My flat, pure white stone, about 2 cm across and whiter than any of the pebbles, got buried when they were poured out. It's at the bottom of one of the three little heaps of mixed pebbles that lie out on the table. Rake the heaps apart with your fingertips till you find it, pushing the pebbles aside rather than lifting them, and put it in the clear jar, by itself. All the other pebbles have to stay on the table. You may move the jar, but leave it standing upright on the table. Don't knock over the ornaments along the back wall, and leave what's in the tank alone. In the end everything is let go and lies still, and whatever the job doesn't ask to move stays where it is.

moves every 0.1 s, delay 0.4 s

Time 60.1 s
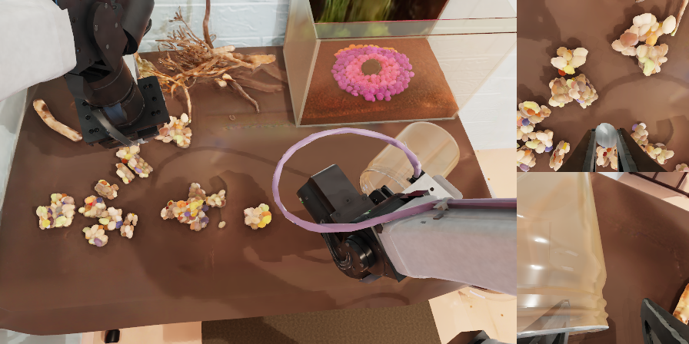C562 R562629303565557550562498422047 L469615319503597523595490529013

R520431495487519520500 L577488483531523492490
R531434501482519523500 L577486482531523491490
R544457511476516524500 L578486482532523490490
R545477520474511526500 L578484482532523489490
R536492521476505525500 L576490491531523489490
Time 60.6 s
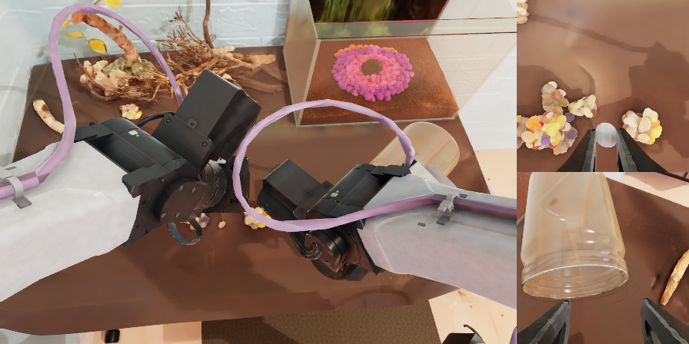C562 R555611302560565547554510416047 L499617303522586546597483486013

R522498522481500524500 L574499499530523490490
R503501511488495518500 L563509512527521491490
R494501503493494512500 L555511520525519491490
R490501496496495507500 L547507524522517490490
R492500497498496505500 L543503525520516489490
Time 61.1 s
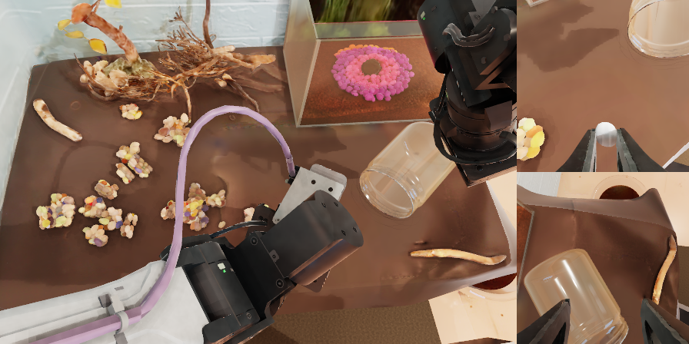C562 R576597313547587514525502403047 L528620292547567558583487446013

R494499499499498504500 L533490521515511488490
R495498500500498503500 L526480515511507488490
R497498500 L519476508508505490490
R498497501 L515480506506503492490
R499497501 L511486505504503494490
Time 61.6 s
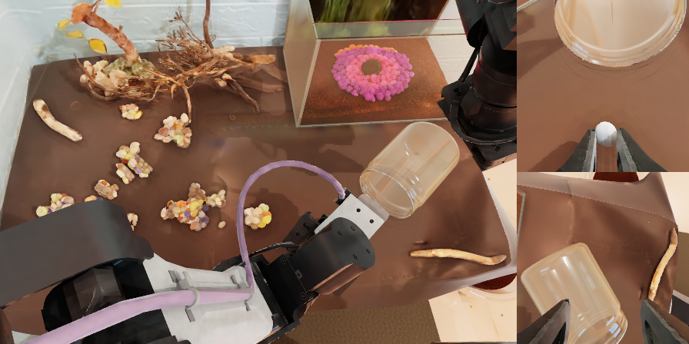C562 R575598313539592510529498404047 L541633298559555559571499429013

R500497501 L509488504503502494490
L507491503502502495490
L504496503501501497490
L501500502
L500502501
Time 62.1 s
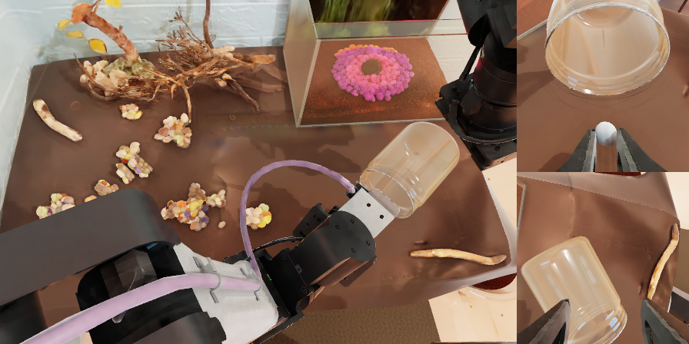C562 R574598313537592510530498405047 L544628299565547560568499427013

L499503500
L499503499
L499503499
L499502500
hold
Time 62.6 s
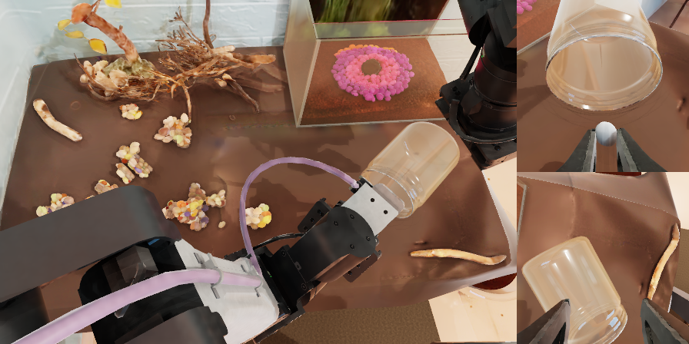C562 R574597313537592510530498405047 L546627300567544560568498426013

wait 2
L506504506499499500490
L513508512499498500490
L519511518499497501490
L521513520499496501490
L519512521499497501490
L517511521499497501490
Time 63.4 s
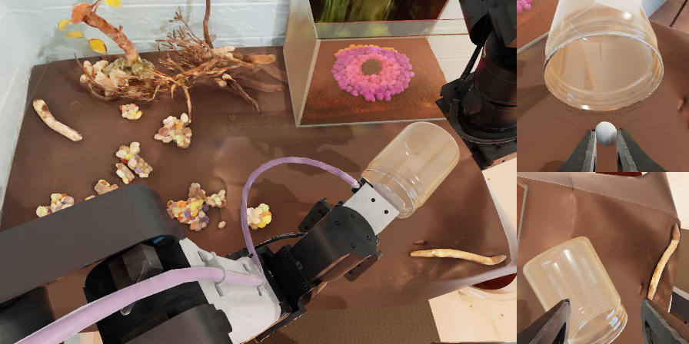C562 R574597313537592510530498405047 L548627302567544560568498426013

L514510521499497502490
L514509519499498502490
L508507511
L502507504
L497507500498500502490
